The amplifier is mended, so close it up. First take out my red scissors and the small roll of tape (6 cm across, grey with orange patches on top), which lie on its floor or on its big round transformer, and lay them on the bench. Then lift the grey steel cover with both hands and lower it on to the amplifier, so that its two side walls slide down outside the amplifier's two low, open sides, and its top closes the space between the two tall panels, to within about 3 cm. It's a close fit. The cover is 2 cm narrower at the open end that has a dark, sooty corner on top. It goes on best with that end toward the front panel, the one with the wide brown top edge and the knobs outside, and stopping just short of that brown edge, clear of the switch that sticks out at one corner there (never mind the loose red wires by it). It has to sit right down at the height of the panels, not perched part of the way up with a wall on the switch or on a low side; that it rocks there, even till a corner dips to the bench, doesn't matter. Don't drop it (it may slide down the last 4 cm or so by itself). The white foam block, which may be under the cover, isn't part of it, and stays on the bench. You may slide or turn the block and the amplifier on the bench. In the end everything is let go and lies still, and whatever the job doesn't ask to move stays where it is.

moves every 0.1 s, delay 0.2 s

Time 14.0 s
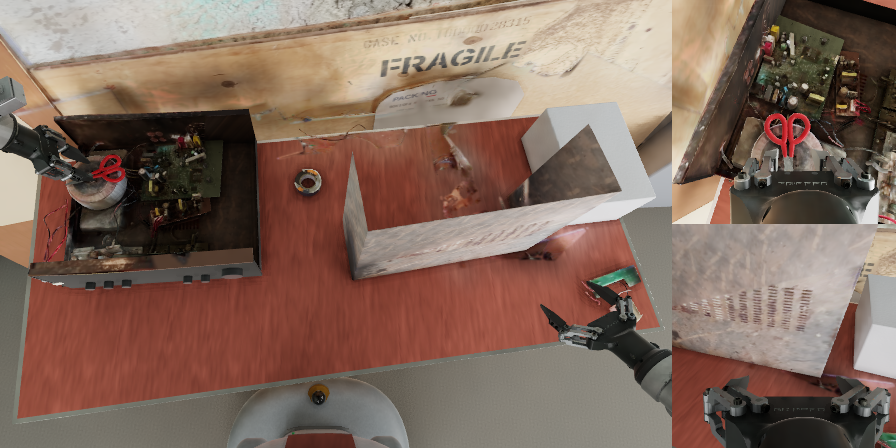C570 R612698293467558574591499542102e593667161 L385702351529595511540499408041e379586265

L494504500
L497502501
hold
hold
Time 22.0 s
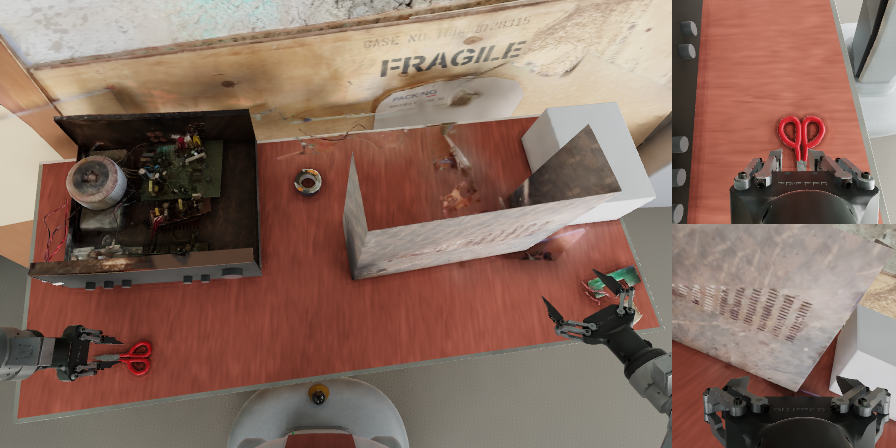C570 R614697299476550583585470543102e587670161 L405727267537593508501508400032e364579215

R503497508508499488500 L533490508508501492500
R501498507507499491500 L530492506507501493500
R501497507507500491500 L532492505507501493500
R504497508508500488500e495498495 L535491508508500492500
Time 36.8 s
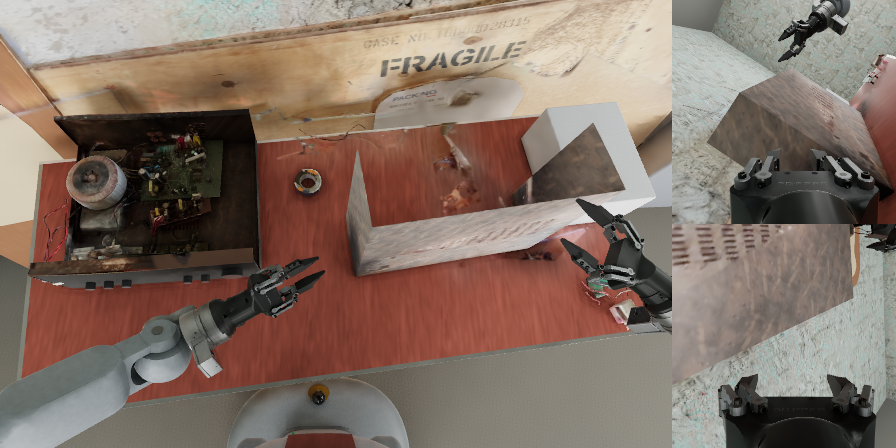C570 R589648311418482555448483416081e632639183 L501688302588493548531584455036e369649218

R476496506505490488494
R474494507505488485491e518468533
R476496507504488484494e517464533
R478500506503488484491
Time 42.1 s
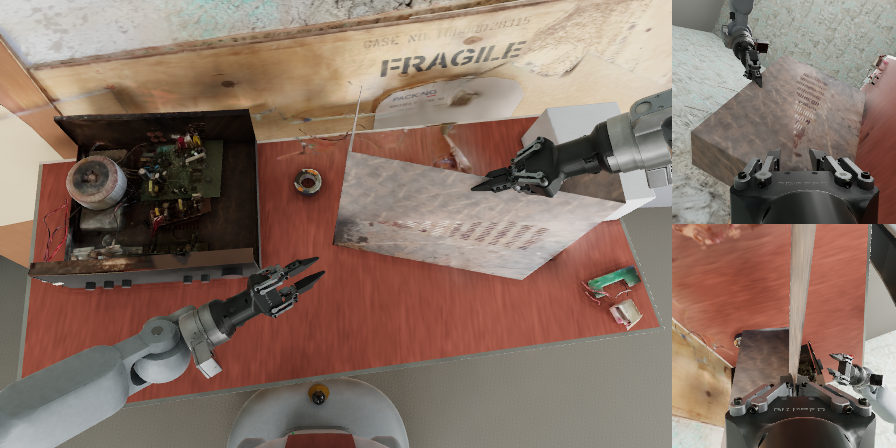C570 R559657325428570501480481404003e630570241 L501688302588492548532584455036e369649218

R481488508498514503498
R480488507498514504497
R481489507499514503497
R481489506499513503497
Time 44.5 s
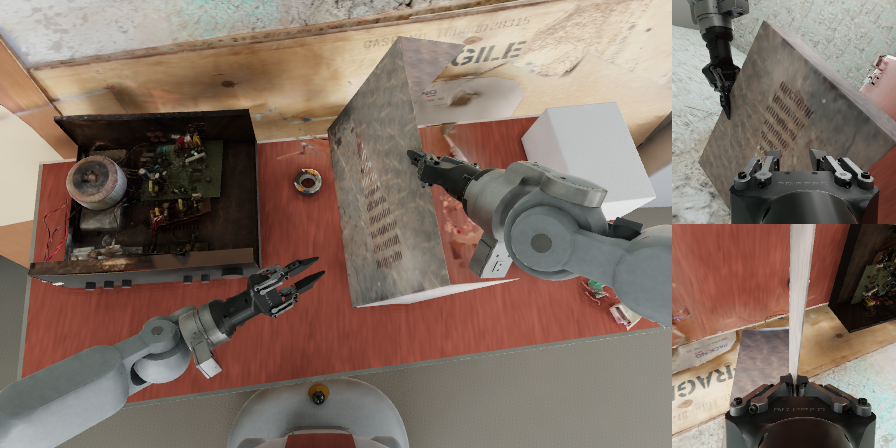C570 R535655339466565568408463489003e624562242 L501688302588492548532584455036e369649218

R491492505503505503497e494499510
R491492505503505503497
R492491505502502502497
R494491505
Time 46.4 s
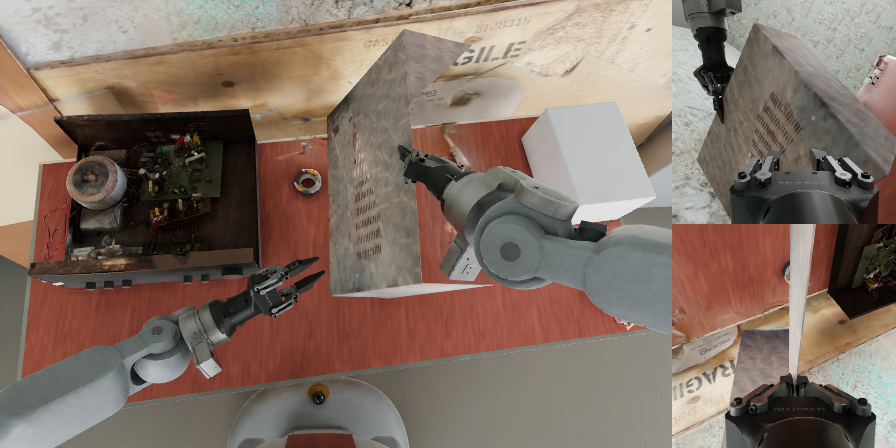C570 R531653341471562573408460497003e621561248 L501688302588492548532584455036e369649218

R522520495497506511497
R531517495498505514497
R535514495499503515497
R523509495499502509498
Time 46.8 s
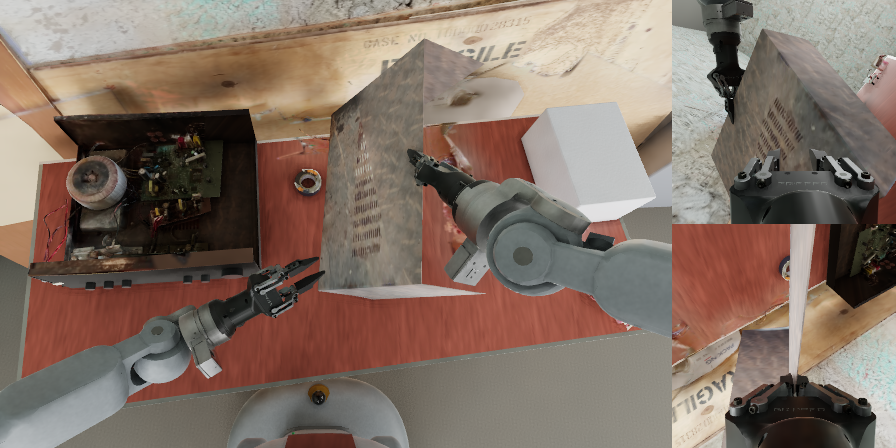C570 R538658341469559574415448505003e627568245 L501688302588492548532584455036e369649218

R524507497499501509497
R527507495500499512497e527564445
R524507497500502511497e520560455
R523508498500502511497
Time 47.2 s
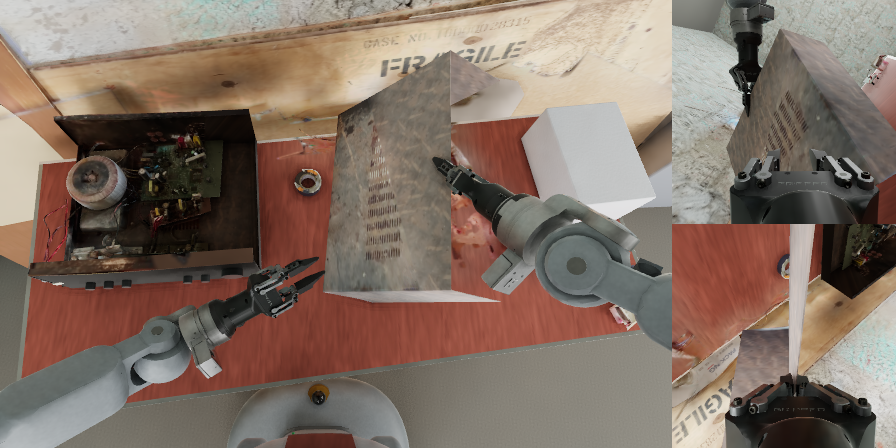C570 R549662340461554574423436505004e638587228 L501688302588492548532584455036e369649218

R524510495500499513497
R518509497499501513497
R519509497500501513498
R522510495501499513497
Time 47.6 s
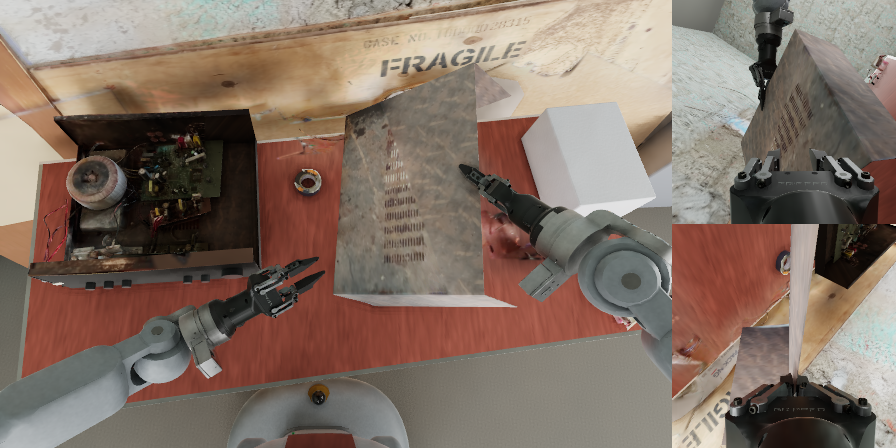C570 R560666339454547575433426506003e641625205 L501688302588492548532584455036e369649218

R518511495500500511497
R518513495500500511497
R518515494501498514497
R514514495500500511497
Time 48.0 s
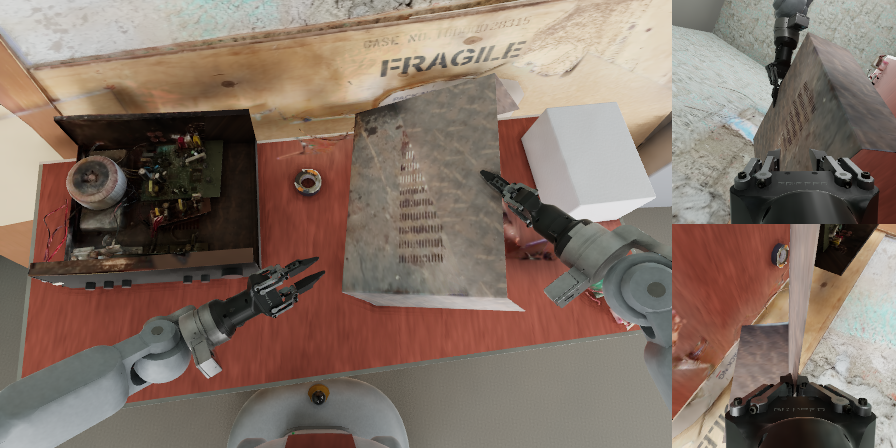C570 R570670339449539577444417505004e635640195 L501688302588492548532584455036e369649218

R516516495499500510497e499497493
R515516494500498514497e502494496
R512516494499498511497
R512519494499499511497
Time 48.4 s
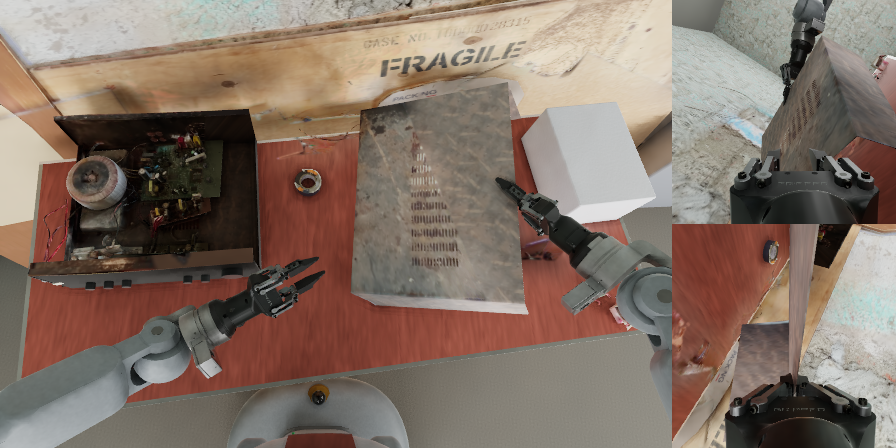C570 R579676338444529578458409503004e632643190 L501688302588492548532584455036e369649218

R512521494500498514497e503496506
R510518495500499511498e507489509
R511519496500499510497
R511521496500498513497
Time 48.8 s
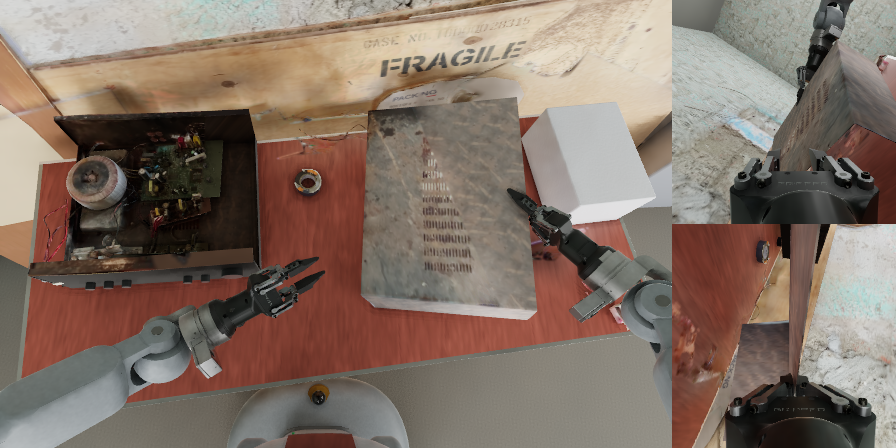C570 R587684337440520578471404502003e633643191 L501688302588492548532584455036e369649218

R509520496499499512497e502502513
R506517497499499510497e504497514
R504515497499499509497
R504514497500499508497
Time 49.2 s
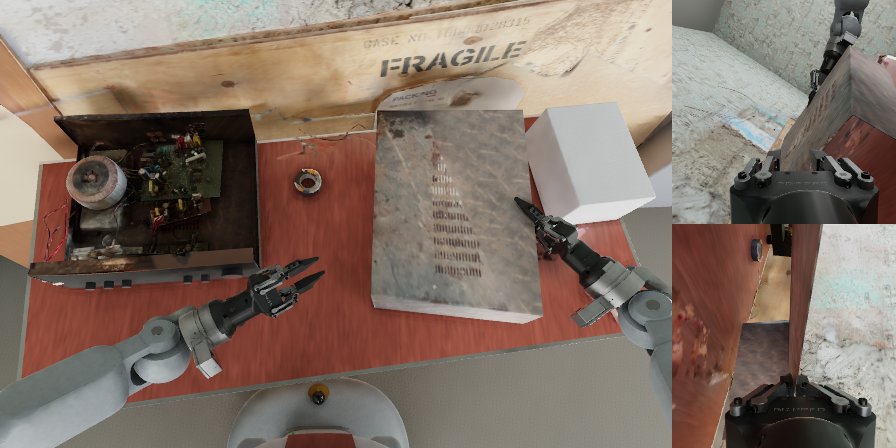C570 R593692336438510578484401501004e633644196 L501688302588492548532584455036e369649218

R502511497500499507497e501503511
R500508497499499507497e505495512
R499507497499499505497
R498506497499499505497
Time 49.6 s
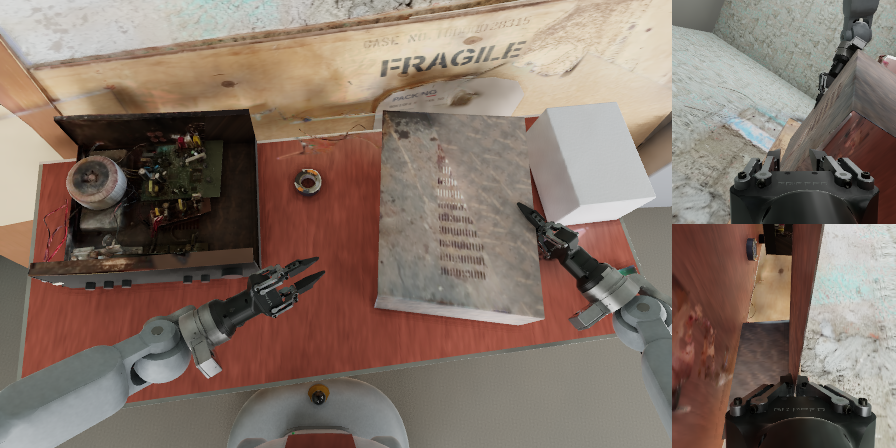C570 R597697336437504578493400500004e633647200 L501688302588492548532584455036e369649218

R497505497499499504497
R497504497499499504497e504494510
R497504497499498504497e506492512
R497505497499498504498
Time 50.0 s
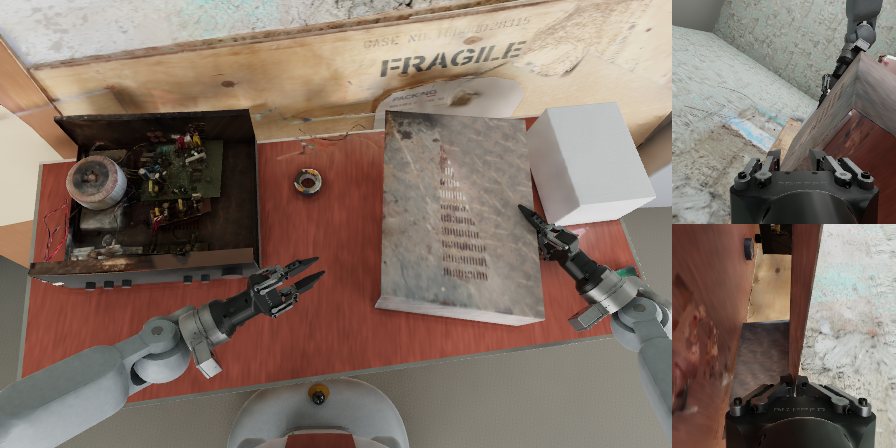C570 R598699336438502578497400499003e633648202 L501688302588492548532584455036e369649218

R496504497499499504497
R495502497499499503497
R495500497e503494504
R494500497e503494504
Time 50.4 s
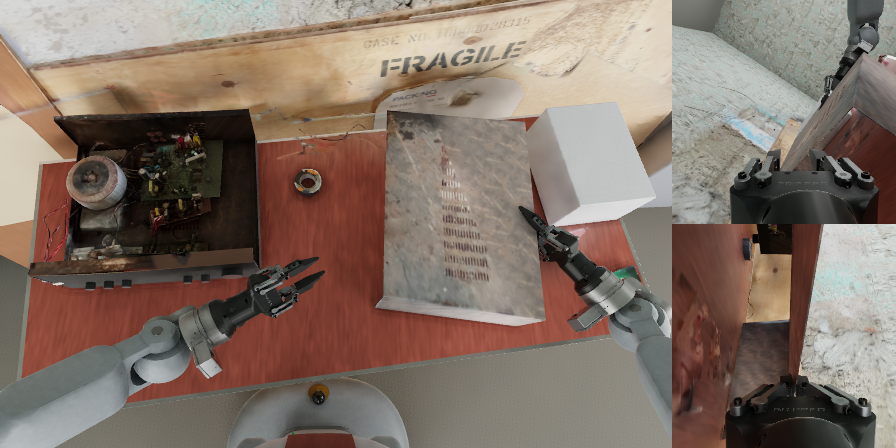C570 R599701336437500578499400499004e634647205 L501688302588492548532584455036e369649218

R494500497
R494500497
R495500497
R496499498
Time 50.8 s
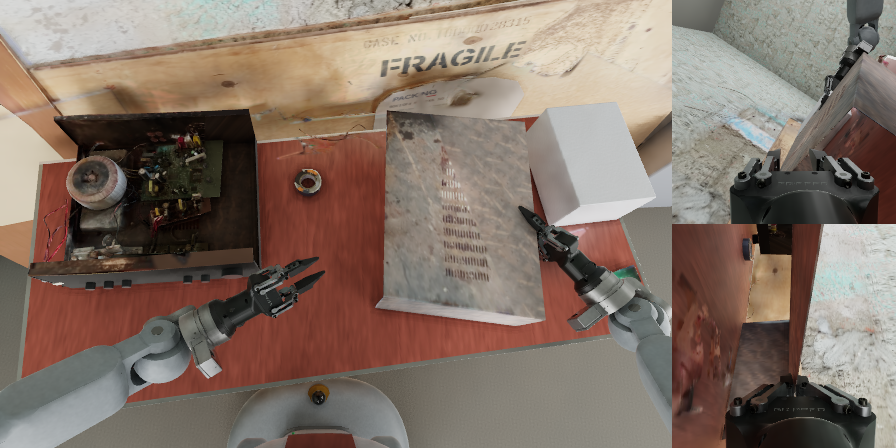C570 R599701336437500578499400499003e634646206 L501688302588492548532584455036e369649218

R497499498
R498499499
hold
hold
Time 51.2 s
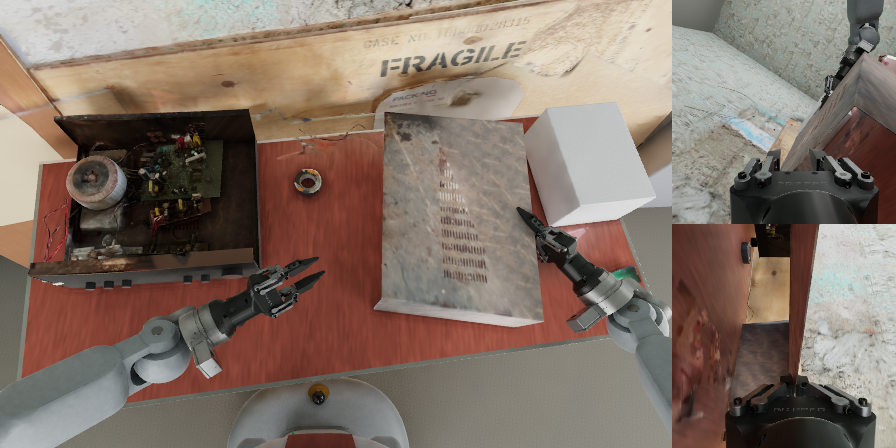C570 R598701335436500577500400500003e634646205 L501688302588492548532584455036e369649218

hold
R500500500500500500515
R500500500500500500515
R500500500500500500512
R501503500
R501504499
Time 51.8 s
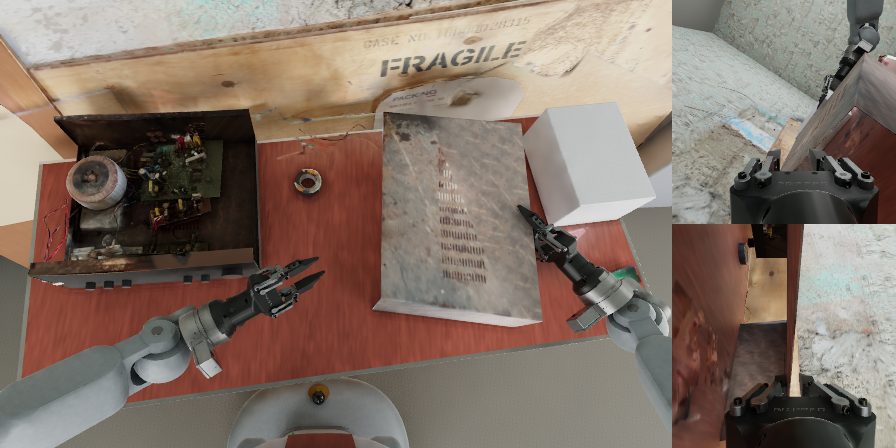C570 R598700335436499577502400499016e634645205 L501688302588492548532584455036e369649218

R501504499
R501504499
R509503487 L502500502502500502500
R516503475 L504500503504501503500
R520503469499500499505 L505499503504501504500
R520503468499500499505 L504500503504501504500
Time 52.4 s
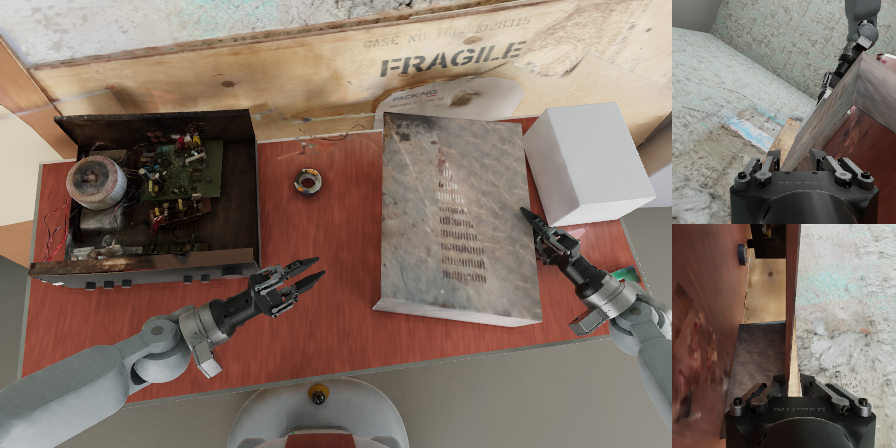C570 R600700332436498577502400499018e635643205 L501688302588493547530585457036e369649218

R519504467e510472500 L504499502505502504500
R512504479e507480504 L503500503503501503500
R510510478499501499505 L504501503503501503500
R511509472501503499505 L506501502505501504500
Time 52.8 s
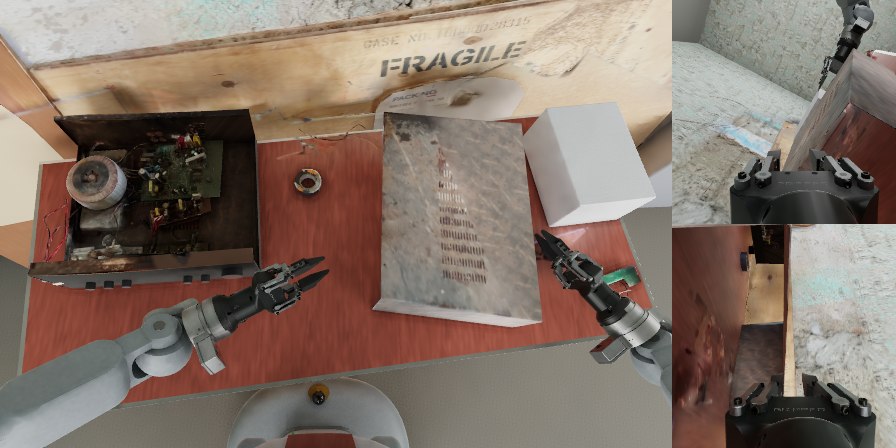C570 R607700320437498577501400499022e639634202 L503688302589495545524589461036e369649219

R513514465501503499500 L506500503505501504500
R507509478 L504500502503501503500
R505511478500503499505 L506501503504501503500
R505511470501504498505 L509502503505501503500
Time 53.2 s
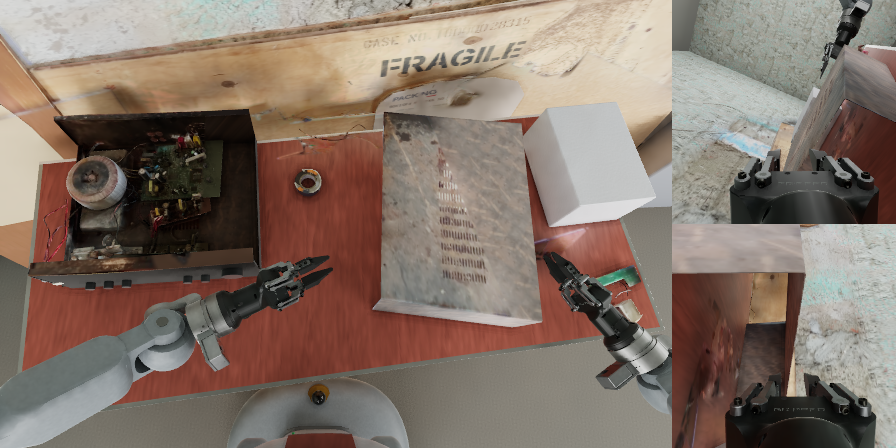C570 R611702310439497579500400496027e640629201 L505688303590497543519592466036e370650221

R503516462500504499500 L509503504506500504500
R501511477 L505504503503500503500
R499511477499503499500 L507504503503500502500
R499510470500504498500 L511506504505499503500
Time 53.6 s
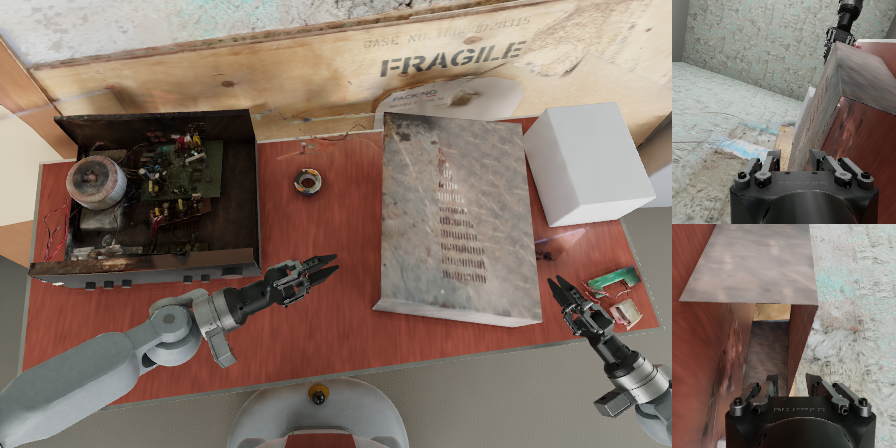C570 R613706299443496582498400495032e639628197 L508689304591498542514595473036e372653222

R496514462499504499500e494501475 L513507505506499504500
R497510476499503500500e493505476 L508505503503500503500
R495508478499504500500 L508506505503499502500
R490507473500505498500 L512509506506498503500
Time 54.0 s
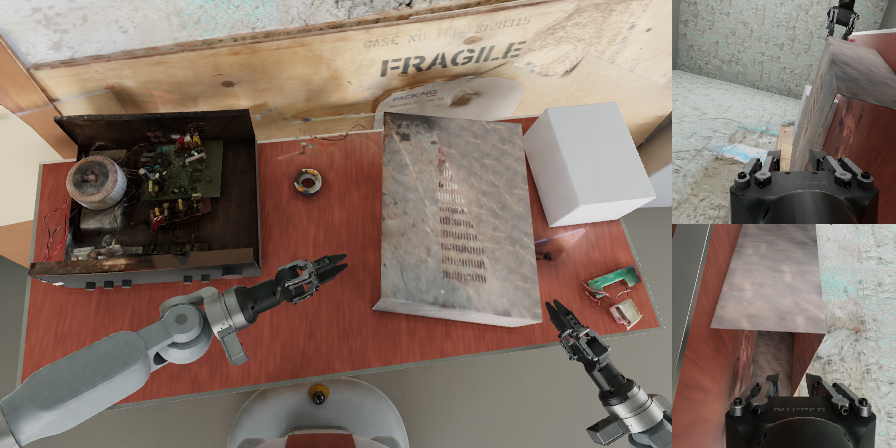C570 R612710288448497585496400495032e638627192 L513690305591499542510597479036e374656223

R486510465499505499500 L515510506506498503500
R490507477498503500500e492501477 L508507504503499502500
R483502486499502500500e491501476 L508509505503499502500
R474498488500503500500 L511512508506498503500
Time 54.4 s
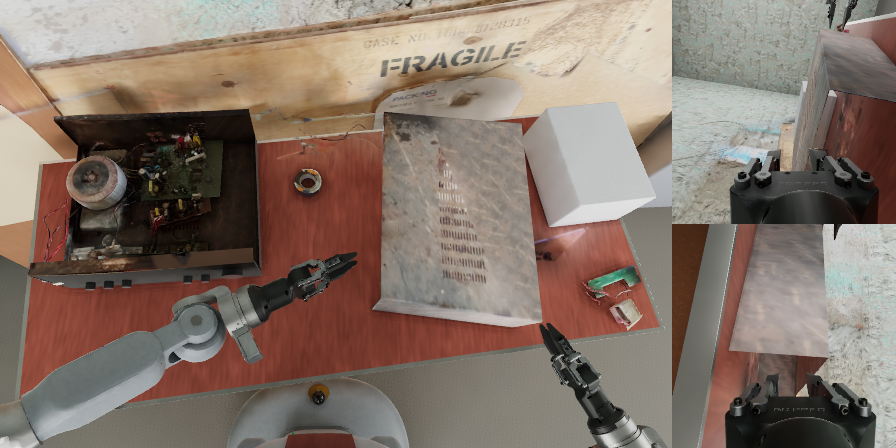C570 R609714278453499588493400495032e636626186 L517692306590499543507599487036e378661224

R466499485500503501500 L515513508506498503500e516519501
R466496493e490504480 L513512508505498503500e515516501
R468495500501500502500e490507483 L510510509503498503500
R475493504502501502500 L507509508502499503500
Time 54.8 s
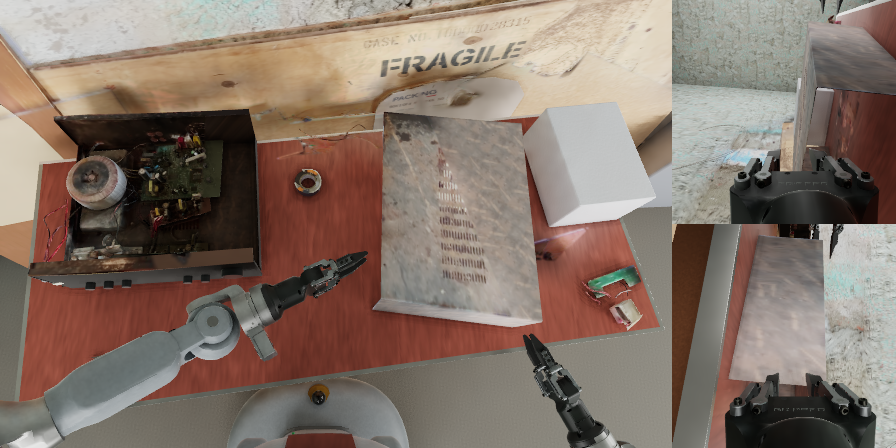C570 R598714274456499590493400496032e633627178 L523696309589499545504600495036e382666225

R479496504 L506506506502499502500
R483497502501500501500 L505506505
R486498501 L505505503501500501500
R489499499501500501500 L504504503
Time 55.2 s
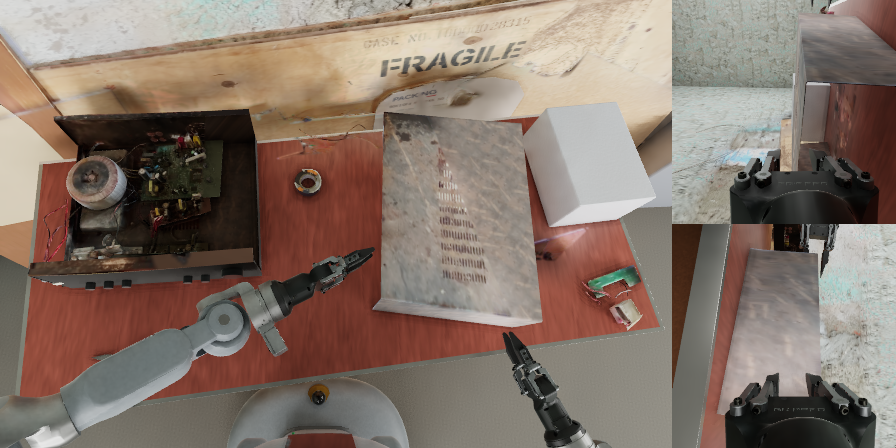C570 R589711275457497590494400494032e630629173 L526698311589500546501600499036e386669227

R490499498e493506490 L503503503
R492500499e493506490 L503502502
R494500500 L503502502
R494500499 L503502502
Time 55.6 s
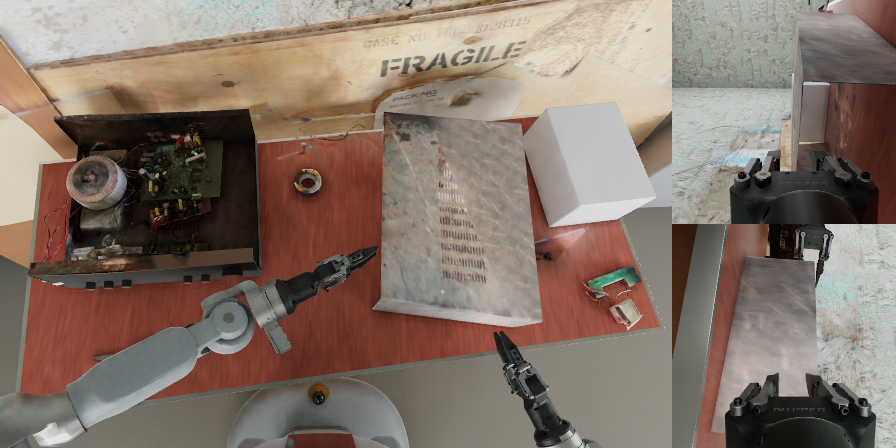C570 R585711275457495590495400492032e629631171 L527699312589500546501600500036e387671227

R493499499501500501500 L502503502
R493500498 L502503502501500501500
R495500499 L502503502
R498500499 L501502502
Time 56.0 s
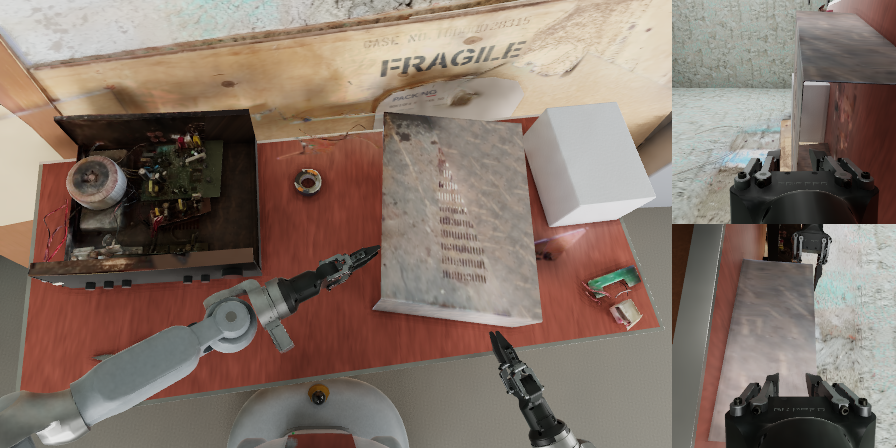C570 R582711275457494590496400492032e627632170 L528699312589500546500600500036e388671228

L500502501
L500502501
L500502501
hold
hold
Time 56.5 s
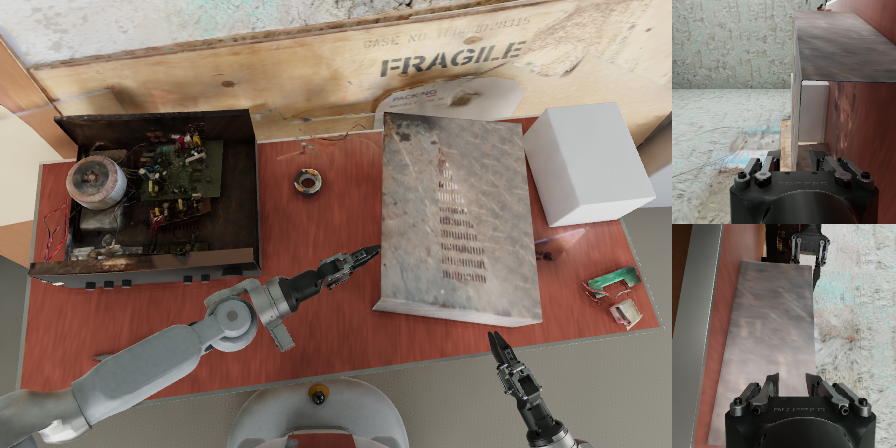C570 R582710275457494590496400491032e627632170 L529699313589500546500600500036e389672228

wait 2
R499501504 L507500504500500500494
R499501508 L513499508500500500494
R499500512 L519499511500499500486
R499500513 L521502513500499500489
R499499512 L513501507500500500473
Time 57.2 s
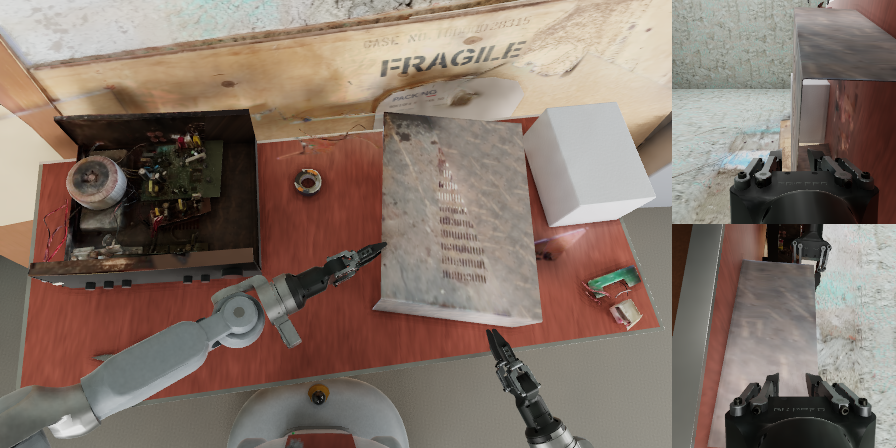C570 R581711277457494590496400492032e627633170 L532699315589500546500600500029e391673230

R499499510 L502501503500500500478
R507499508500501500500 L502500493500501500488
R516499507500502499500 L506496486
R526500511500504498500 L512495475500503499500
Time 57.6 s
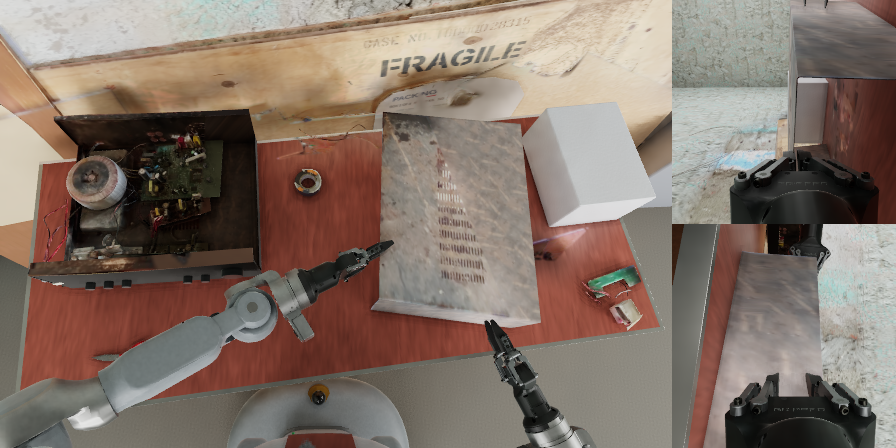C570 R581711281457494590496400492032e627634171 L537701317588501547499600500004e395676232

R532499516501506498500 L517495466500505499500
R531498519501506498500 L520495465500505498497
R529498521501506498500 L521495466500504498497
R528497524501506498500 L524496468500504499497
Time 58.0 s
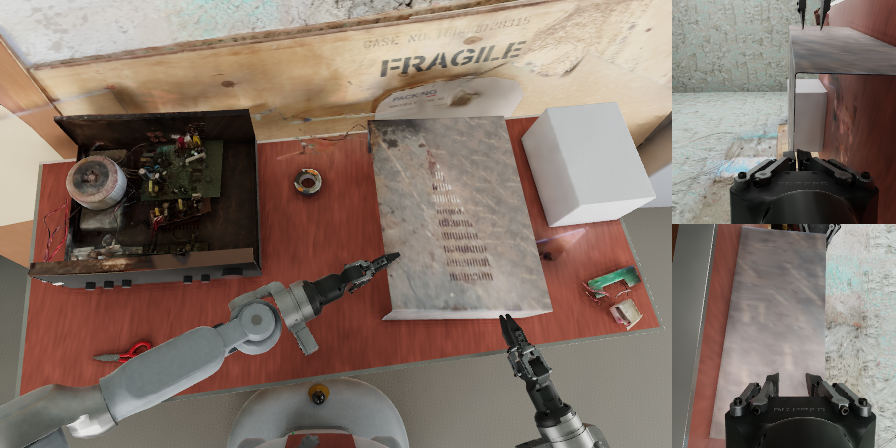C570 R591712284463495593494400493032e628634172 L540701310589501545498600501004e396677230

R526496526501506498500 L526495468499505499497
R523496527501505498500 L527495470499505499497e513510493
R521496528501505499500 L528495471500505499497e514511493
R519496530501505499500e496513503 L529495474500505498497
